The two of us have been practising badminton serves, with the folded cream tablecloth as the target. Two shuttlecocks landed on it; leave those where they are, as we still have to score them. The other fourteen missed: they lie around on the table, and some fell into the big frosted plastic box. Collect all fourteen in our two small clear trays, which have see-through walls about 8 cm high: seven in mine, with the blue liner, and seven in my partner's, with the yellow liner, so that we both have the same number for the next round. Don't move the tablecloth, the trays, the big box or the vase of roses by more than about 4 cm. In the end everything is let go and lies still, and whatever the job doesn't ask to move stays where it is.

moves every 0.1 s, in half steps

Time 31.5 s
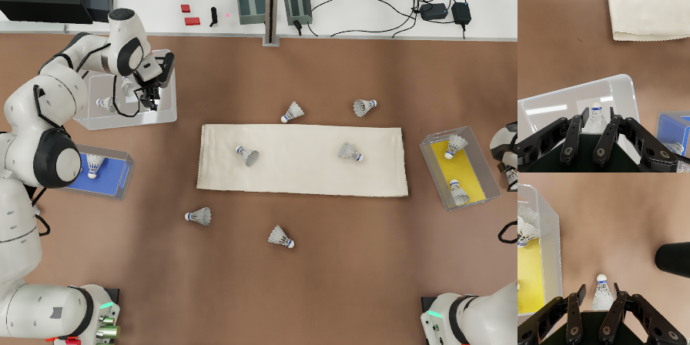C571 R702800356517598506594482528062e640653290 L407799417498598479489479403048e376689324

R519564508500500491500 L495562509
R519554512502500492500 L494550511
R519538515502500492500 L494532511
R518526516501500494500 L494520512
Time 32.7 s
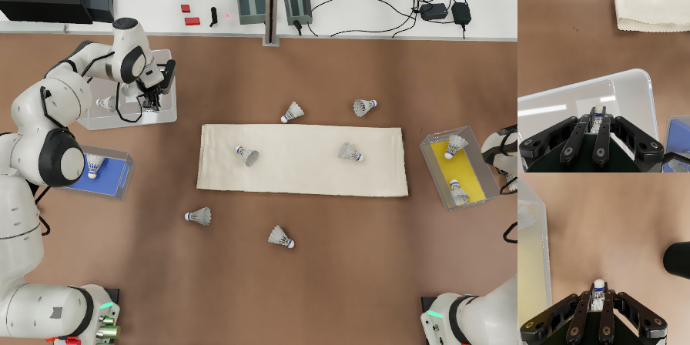C571 R704807357519598505594480528022e641658296 L406806417498598479489479403019e376693326

R506490505501500498477 L503486511500500500481
R504476505501500498478 L503466508500500500481
R503444504501500498478 L503420504
R501414498 L502376496
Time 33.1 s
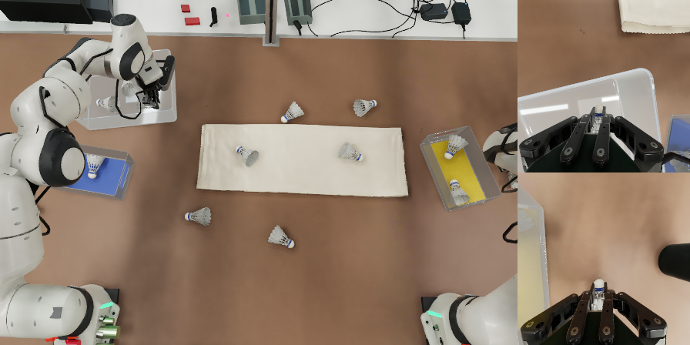C571 R706805358521598507593478528022e641657295 L406803420498598481489481402019e376692325

R484378492499490506490 L488346476
R465354484499482515490 L474330459497502501490
R440346473499472524490 L439348423499506497490
R421350461499462531490 L410374387502510496490
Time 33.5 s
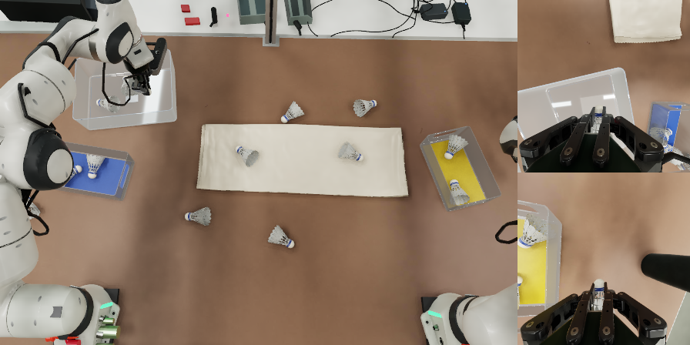C571 R705787361517598509591481537022e641649283 L402781420496599484489483402019e374680319

R398376449501458532490 L382414355503516495490
R380402440503456533490 L369442336506518492490
R357442432506452532490 L365468323509520491490
R341470428507450531490 L366482317511522492490
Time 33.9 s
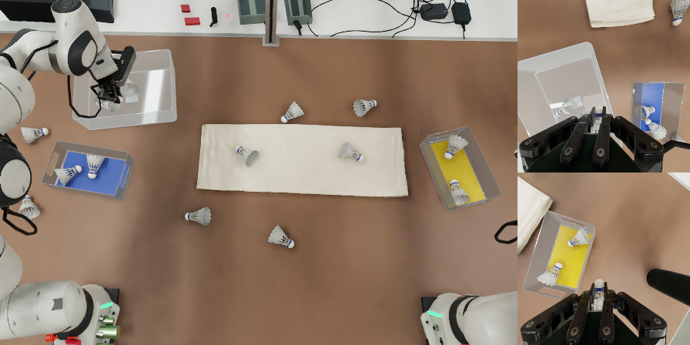C571 R692772357501599513582492556022e645641263 L382772406497599488482488402019e366661304

R335500432508452531490 L368494316513522493490
R334516433509454530490 L372500318514522494490
R361534443508464524490 L375512324514520494490
R389546453509472518490 L378524332515520497490
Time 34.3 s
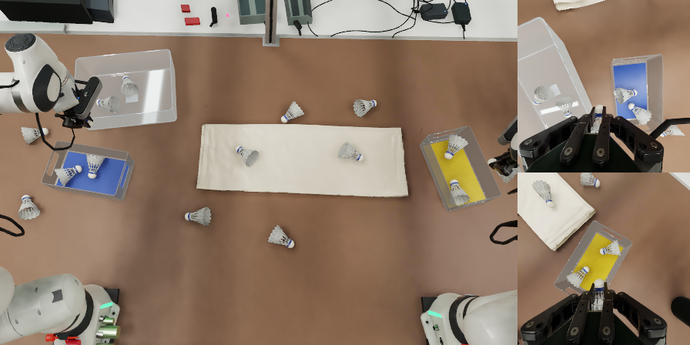C571 R671775350485598516569499572022e647639253 L361774385499600494473494404019e363649286

R427550466507484513490 L397542356513516498490
R455548474503490506490 L417558378511514497490
R478534482 L455560413508510497490
R490524485 L481556442506508497490
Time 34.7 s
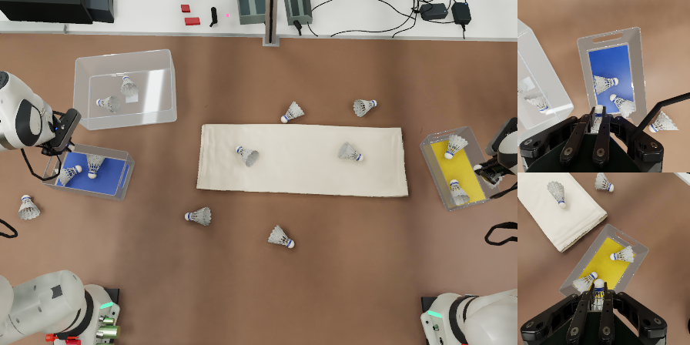C571 R665780348481597517565499576022e646639254 L347783370499600498468498405019e362646278

R495514488 L498534465504506497490
R494510490 L506516480504504497490
R492508489 L506504489
R492508489 L505500491
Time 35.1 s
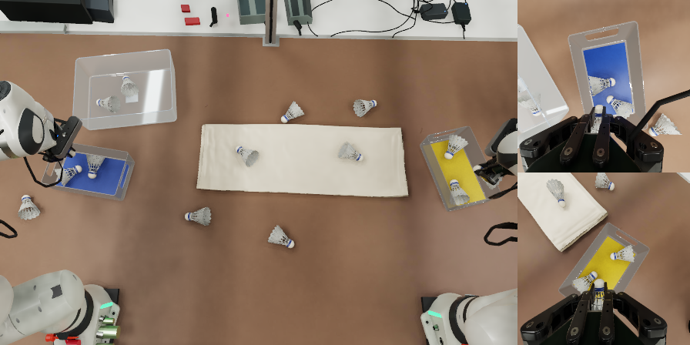C571 R665781348481597517564499576022e646639255 L346786368499600499468499405019e361646278

R492508489 L505500491
R493506492 L506500489
R496502495 L504500488
L503498490
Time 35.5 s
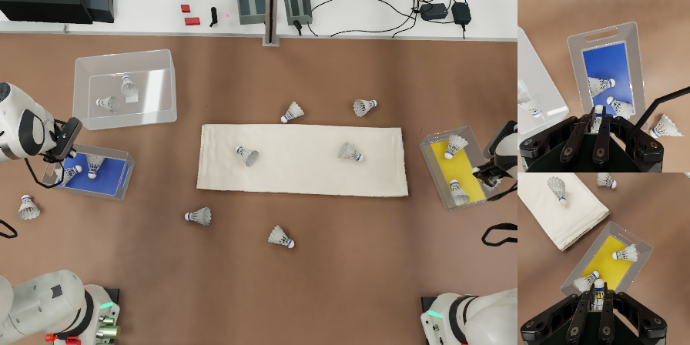C571 R664782347481597516564500577022e646639255 L347787367500600500467500406019e362646278

L501496494
L500494496
L499492497
L499494497
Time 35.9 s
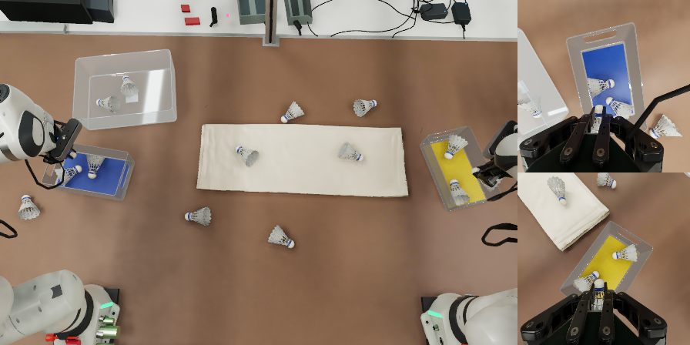C571 R664782347481597516564500577022e646639255 L347786367500600500466500406019e362645278

hold
hold
hold
hold
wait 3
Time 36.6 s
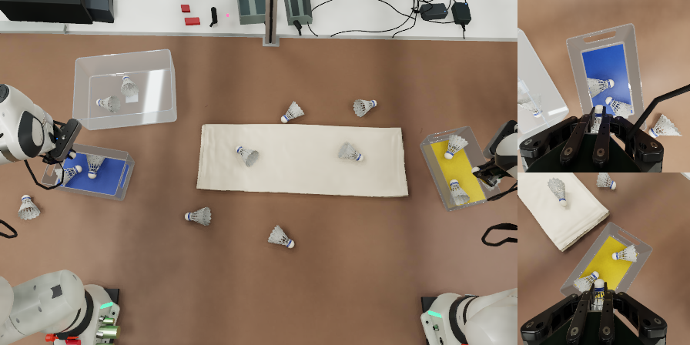C571 R664781347481597517564499577022e646639255 L347786366500600500466500406019e362645277

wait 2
R499522497 L500520500
R500542496 L500538500
R504572497 L500560500
R510596498 L499576502
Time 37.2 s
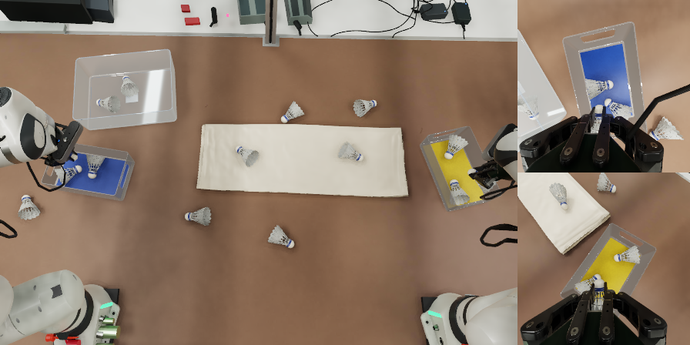C571 R662785346477595519566501575022e645640258 L348789365500600500467500406019e361646279

R516598499495496493490 L495578504
R521592504494496490490 L495572506
R519574512494496490490 L491558509
R518558518496496491490 L493546510
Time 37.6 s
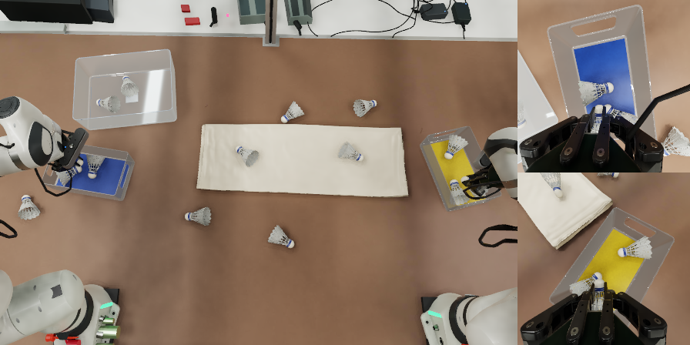C571 R662796344478596518566501575022e638643270 L348799365502600500467500406019e359649285

R516540517497496492490 L492528511
R517526516498496495490 L494516512
R515516515498496495490 L494510512
R513510514 L494506512
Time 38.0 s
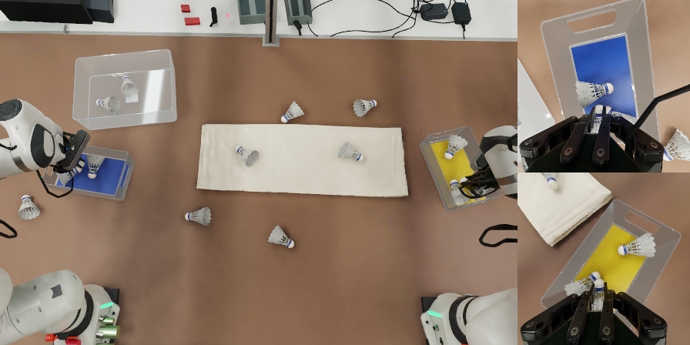C571 R663799345479596517566501575022e636645275 L348801364502600500466500406019e358650287

R510510515499496497516 L494506512501500503519
R509510514499496497516 L494506511501498503519
R508510511499496497516 L497506510499496502519
R505510507499498497510 L500506509499498502512
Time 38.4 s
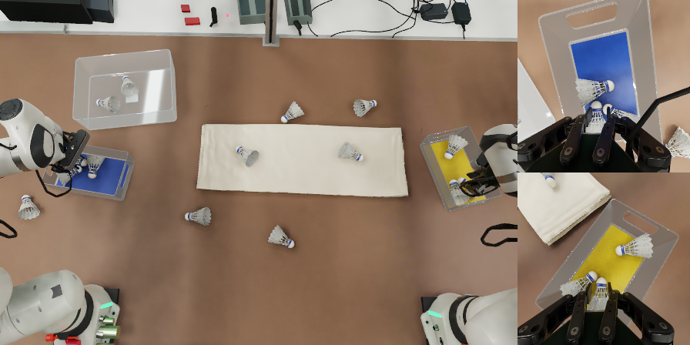C571 R664800346480596517565500576037e636645277 L347801365500600500466500406036e357650287

R501506503 L502504505
L504502502
R502478496 L503486499
R508454493 L501472498
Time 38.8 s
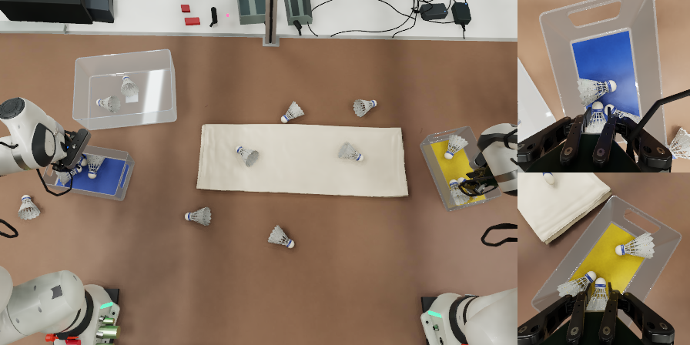C571 R665800346481597516564500577038e636646277 L347802367500600500467500406038e357651288

R498410490 L501444498
R482370486 L501418494
R421356479505502507500 L504392500
R364356467507500513500e594462269 L510374507
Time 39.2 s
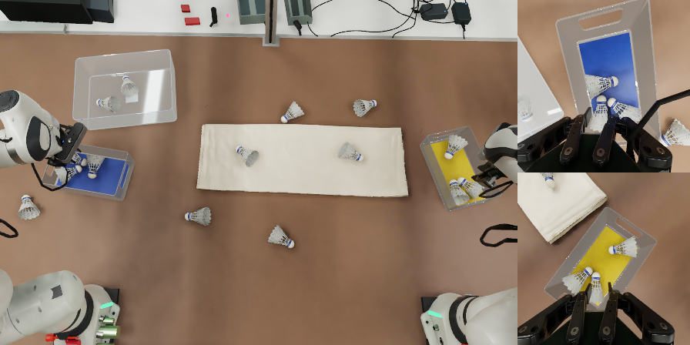C571 R666787348486598514563498578038e642641264 L346793369499600501467500406038e359649284

R316384455507498517524 L516376529499498497500
R294410449506494514524 L525388547497496496500
R293444443502490510521 L530414572497494496524
R298470442499488506512 L535436593497494494524
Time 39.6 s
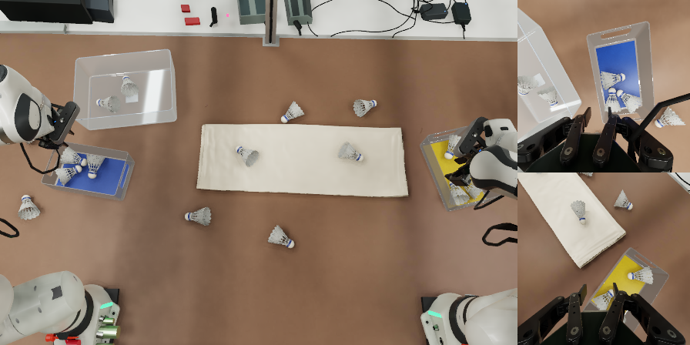C571 R637774346480597517560498580060e647638244 L347777378498600502468501405044e362646280

R304488443497486505500 L535462611496494495522
R309498447497486505500 L533482623494496495512
R308500453497486505500 L529502630493496496500
R309500459500486504500 L526514636493496496500
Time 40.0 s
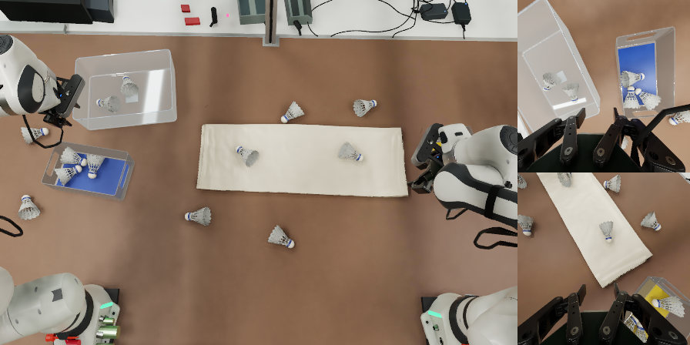C571 R607772340477596513551500586062e645638242 L351773396498600503471502404062e360651289

R312502462500486504500 L523526636493494496500
R314506468499486502500 L523532636493494496500
R315508473499486502500 L519546623493496496500
R314508479499486502500 L516558612495496497500
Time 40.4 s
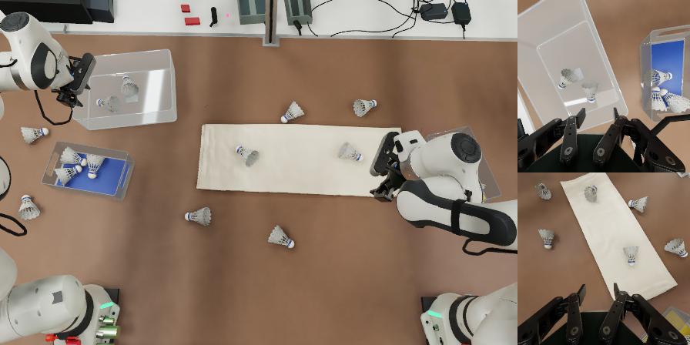C571 R579772334474596511542501591062e639638246 L355778415499600502474502403062e358662304

R312510483499486502500 L510566584495498497500
R312512485499486502500 L504568561495498497500
R311512487499488502500 L499556536494500499500
R309512486499488502500 L497540519
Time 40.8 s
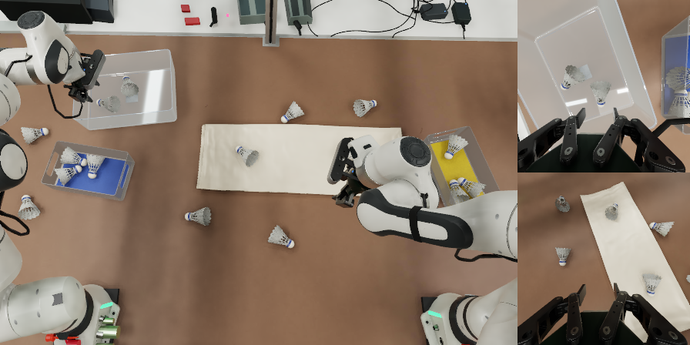C571 R551771331471595509533501594062e628639253 L357789423500600501475501403062e357673314

R308512487501488503500 L497518510
R308512487501486503500 L498500504
R308512487501486503500 L497490501
R307510489501486503500 L496488498
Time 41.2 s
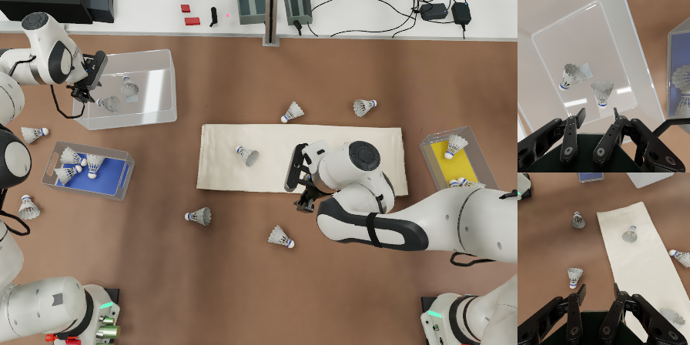C571 R522772327468594507525501597062e614643260 L357791425500600501475501403062e357675316

R307510489502486501500 L497488496
R307510489501486498500 L498490495
R308510487501486498500 L498492495
R308510487501484498500 L498494495
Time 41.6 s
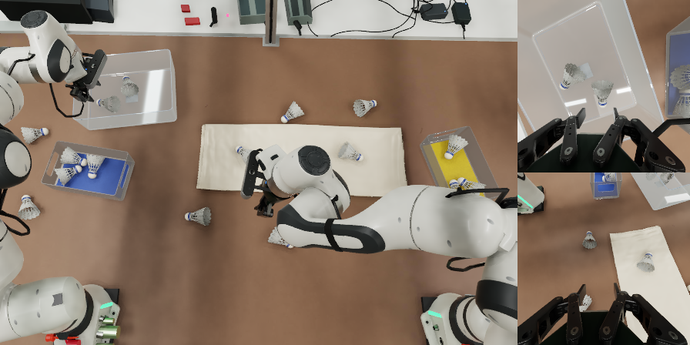C571 R493772324465593505516501599062e599651266 L356790425499600500475500403062e357675316

R310516488501486498500 L500496496
R310524488502486496500 L500498496
R311544489502490496500e385622539
R313560490502492496500e381642537
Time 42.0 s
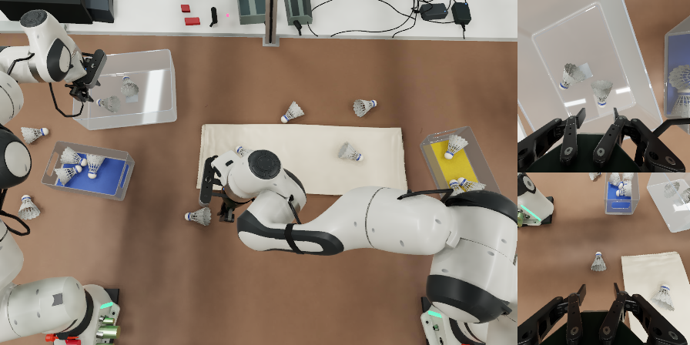C571 R466775320463593502508501600062e585664270 L356790424499600500475499403062e357675316

R344586497502494496500
R372604503
R416600506503500495500
R445584505503500495500
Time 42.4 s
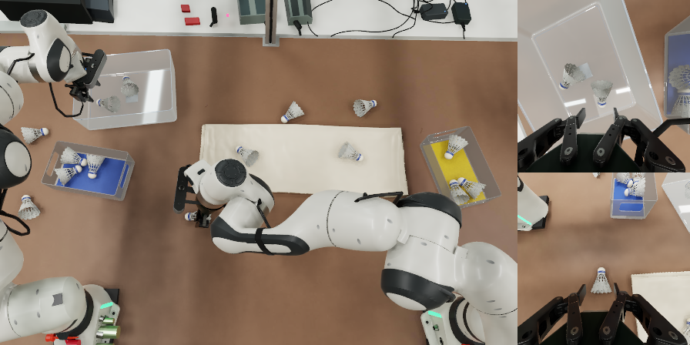C571 R450789320462593500506502600062e573681274 L356790424499600500475499403062e357675316

R469548504505500496500
R480516503505500496500
R487494500505500496500
R493486496505500496500
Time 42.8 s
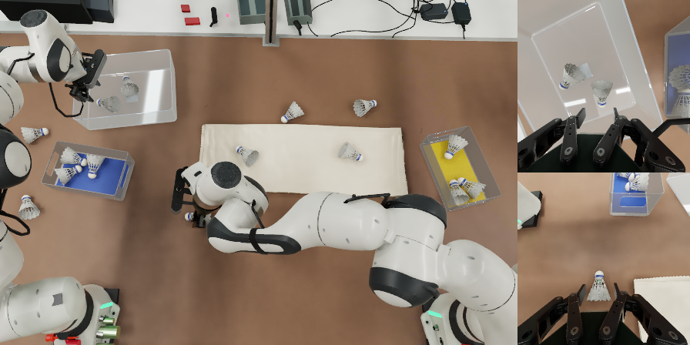C571 R447794321462592500506502600062e570688276 L356790424499600500475499403062e357675316

R497490494505500494500
R500494491504500493500
R502496492504500493500
R503498495
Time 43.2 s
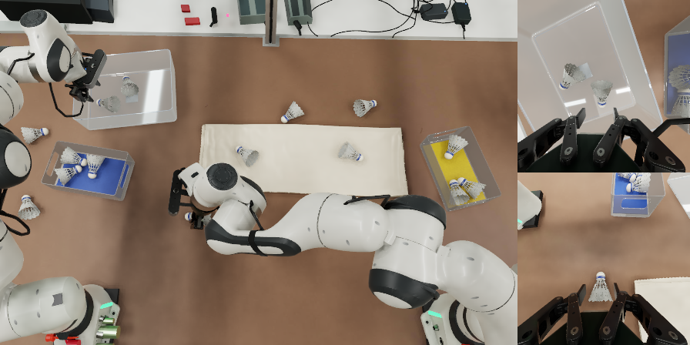C571 R446793320464593501506501600062e569688275 L356790425499600500475499403062e357675316

hold
R504500505
R504500505
R503500504
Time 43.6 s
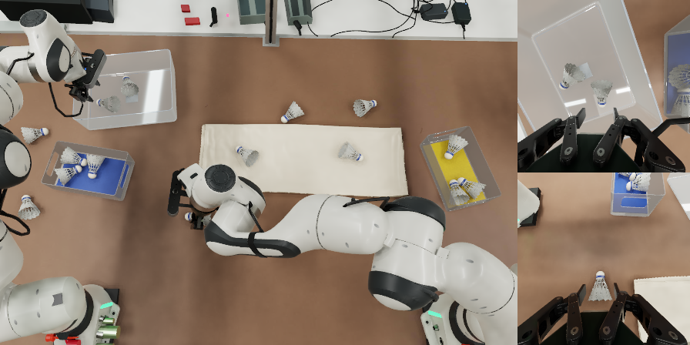C571 R446793320465594502506500600062e569688274 L356790424499600500475500403062e357675316

hold
hold
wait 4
R492514498 L501520503
R484530496 L498538504
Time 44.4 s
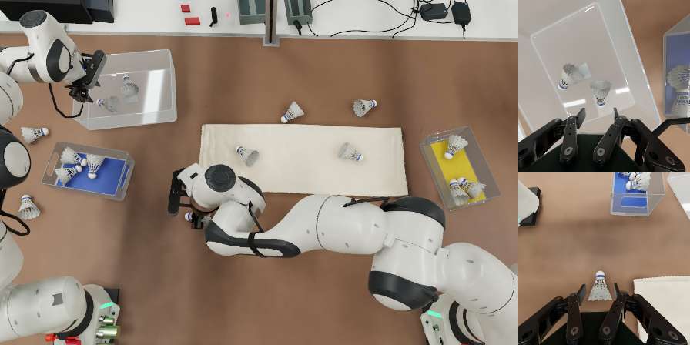C571 R446794320465594502506500600062e569689274 L356790423500600499475499403062e357675316

R475552496 L497564505
R465568498 L497586510
R465572502 L496590516
R465566506 L495586518
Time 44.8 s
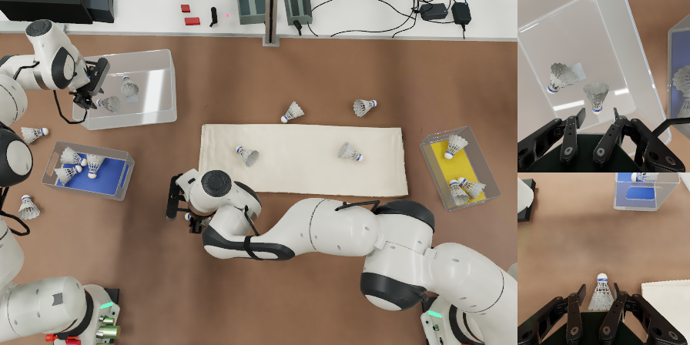C571 R444802318466594501506500600062e566695274 L356799422501600498475498403062e357678317

R470552509 L493568521
R474538511 L492554523
R479522509 L492534523
R485512508 L491522525505500503500
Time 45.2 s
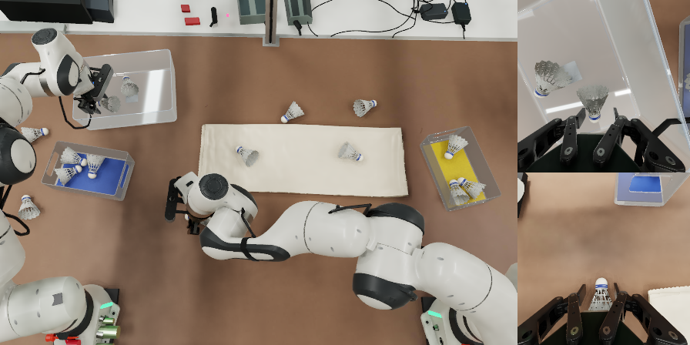C571 R441807319465594502506500600062e564702275 L357806421501600497475498403062e356681319

R489506508 L491514525505500503500
R492504507 L491512525505500503500
R495504506502500501460 L491512525505500503460
R495506504502500501460 L491512525505500503460
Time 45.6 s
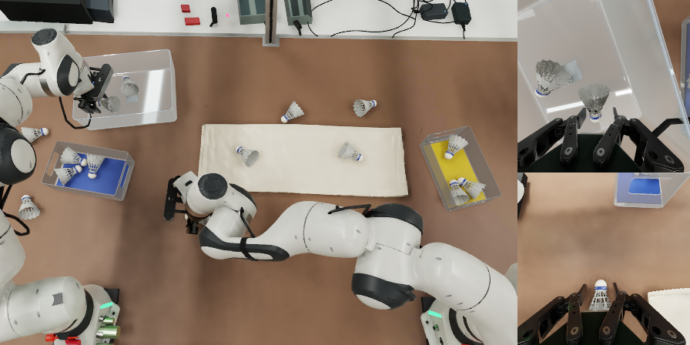C571 R440807319465594502505500600054e564703275 L357806422501600499475499403054e356681319

R495506504502500501460 L492514520503500504460
R496506503502500501460 L493512517503500504460
R496502503499500502460 L495510513501500503461
R497500501499500502470 L498506508501500503471
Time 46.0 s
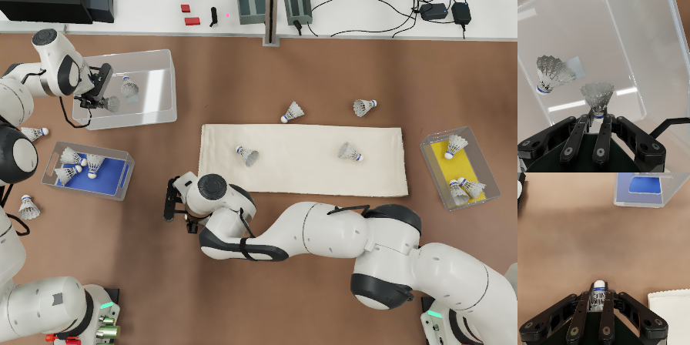C571 R440808319465594502505500600024e564704275 L356807424501600500475500403024e356683320

R499476502499500502476 L500490504501500503476
R500454500499500502476 L501478498499500502476
R511406501500500500476 L502448496499498502477
R525362500 L501422494
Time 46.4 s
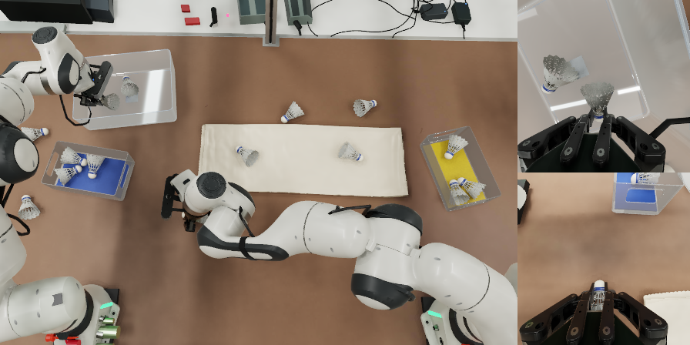C571 R438802321463593503506499600024e565701275 L355805426500600502475502403023e356683320

R564334502 L501386485
R606324501 L503360477
R661352503497498494490 L509352453494496499490
R702384502495496493490 L516358434495496497490
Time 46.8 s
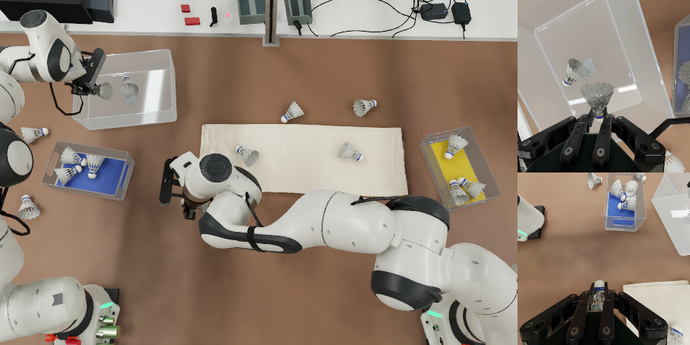C571 R445778326462592505507497600023e572683274 L354789428498600503474502403023e357676316

R732426497495494493490 L526380399497490496490
R743454489493494496490 L534402366498486495490
R744476483496492500490 L539428335498482495490
R741488480497492501490 L540446320503480495490
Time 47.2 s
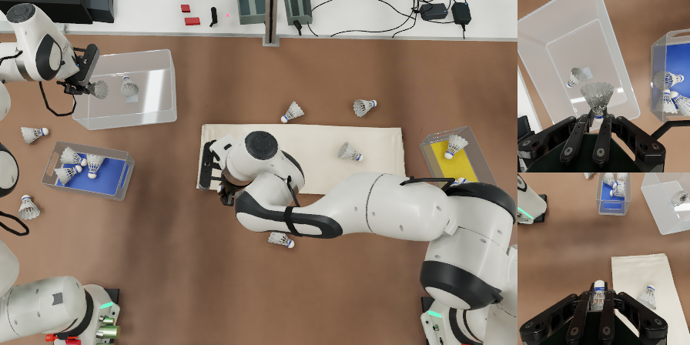C571 R474771332465594503506500600023e588663274 L358775418499600504478503403023e359663305

R738492480499492502490 L540464311505480496490
R734490480501492503490 L540474307507478495490
R730488483501492503490 L538486303508478497490
R728488486503494504490 L535492304508476497490
